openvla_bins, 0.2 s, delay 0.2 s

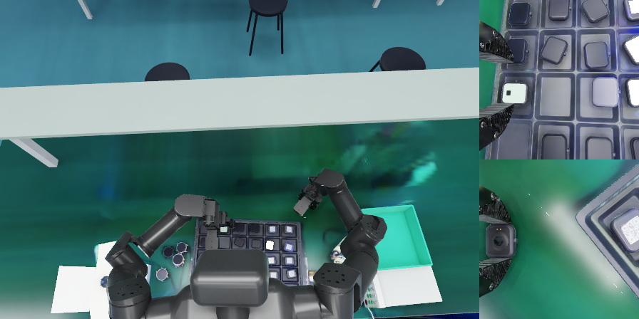R 318 205 1453, 1 42 91, -76 -59 28, 43. L -65 294 1349, 20 41 89, -98 7 18, 51. Camera 1410, -1 -42 -91

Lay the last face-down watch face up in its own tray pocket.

117 125 108 120 119 139 77 131 125 116 128 152 110 128
